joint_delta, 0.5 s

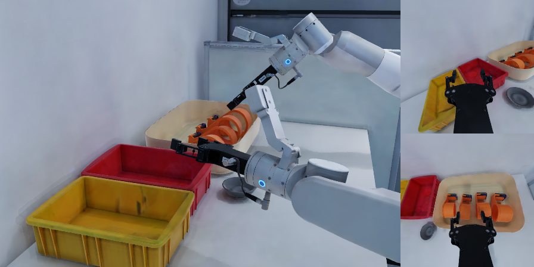R joints 32 24 -12 -93 63 67 -34, 600 -241 141, 70 13 -70, 6 -99 -12, 65. L joints -12 25 25 -92 -11 -1 1, 588 129 163, 93 -37 4, -35 -90 -25, 70. Camera 339 814 453, 30 -89 -35, -95 -32 0

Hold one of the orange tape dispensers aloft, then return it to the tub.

R662571366646809503291499
